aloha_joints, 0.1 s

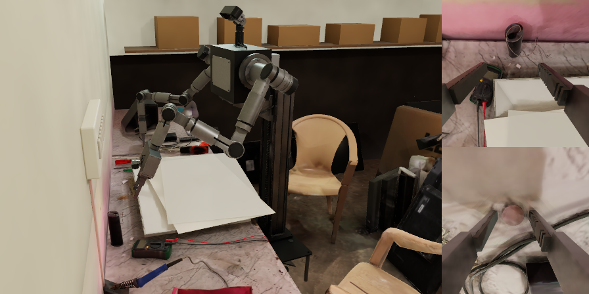R joints 122 -56 -62 -47 10 92 -33, 428 -677 12, 0 0 -100, -15 -99 0, 39. L joints -121 -82 108 -95 -13 96 -11, 663 380 211, 42 -6 -90, -15 -99 0, 62. Torso joints 666. Base. Camera 860 1668 843, -36 -87 -34, -92 38 0
[-2.108, -1.435, 1.892, -1.650, -0.221, 1.682, -0.197, 0.67, 2.126, -0.973, -1.079, -0.819, 0.170, 1.597, -0.583, 0.43, 0.666, 0.000, 0.000, 0.000]

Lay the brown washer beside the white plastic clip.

[-2.108, -1.435, 1.892, -1.650, -0.221, 1.682, -0.197, 0.68, 2.126, -0.973, -1.079, -0.819, 0.170, 1.597, -0.583, 0.35, 0.666, 0.000, 0.000, 0.000]
